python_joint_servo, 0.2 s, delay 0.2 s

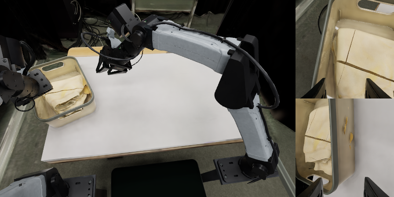R joints 45 136 126 -45 -26 38, 364 161 140, 6 68 -73, 29 -71 -64, 46. L joints 7 68 47 -34 -10 -24, 304 376 134, 54 24 -81, 53 -84 10, 45. Camera -31 75 563, 52 -11 -84, -12 -99 6
right.servo_j([0.791, 2.366, 2.203, -0.784, -0.453, 0.663])
right.gripper.move(0.046)
left.servo_j([0.115, 1.189, 0.822, -0.592, -0.180, -0.416])
left.gripper.move(0.045)

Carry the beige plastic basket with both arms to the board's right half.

right.servo_j([0.837, 2.425, 2.258, -0.751, -0.392, 0.711])
right.gripper.move(0.045)
left.servo_j([0.233, 0.867, 0.596, -0.535, -0.082, -0.194])
